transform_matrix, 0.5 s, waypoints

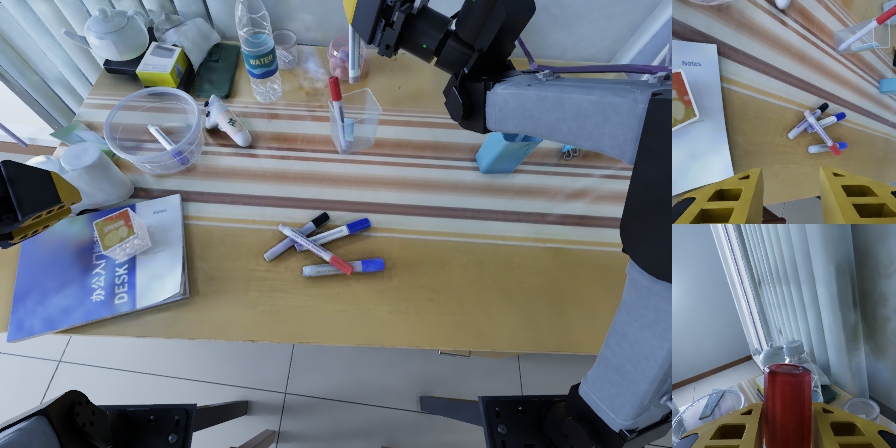R 534 -31 264, 54 83 12, 83 -51 -23, 19. L 247 304 216, 50 -52 -69, 14 -74 65, 25. Camera 56 10 545, 43 -2 -90, -2 -100 1
right matrix: 0.127 0.830 0.543 0.534 -0.220 -0.510 0.832 -0.031 0.967 -0.225 0.118 0.264; gripper: 0.019
left matrix: 0.857 0.137 0.497 0.247 0.420 -0.744 -0.520 0.304 0.299 0.654 -0.695 0.216; gripper: 0.025

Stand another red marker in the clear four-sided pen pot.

right matrix: 0.077 0.843 0.533 0.534 -0.225 -0.506 0.833 -0.054 0.971 -0.184 0.151 0.199; gripper: 0.000
left matrix: 0.857 0.136 0.498 0.247 0.420 -0.744 -0.520 0.304 0.300 0.654 -0.695 0.216; gripper: 0.024
